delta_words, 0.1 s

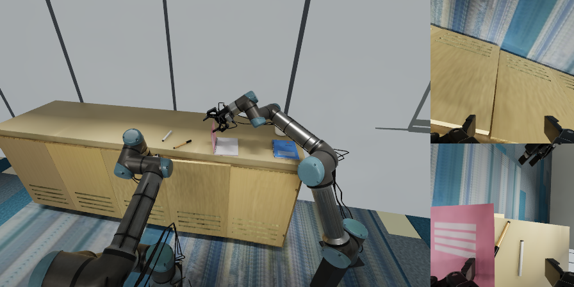R -38 567 1122, -79 61 7, -60 -80 5, 88. L -348 688 896, -6 86 51, -99 2 -16, 88. Camera 719, 0 52 85, 100 -1 0

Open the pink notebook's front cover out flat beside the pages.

R left 22 down 9 away 2 tipleft 1
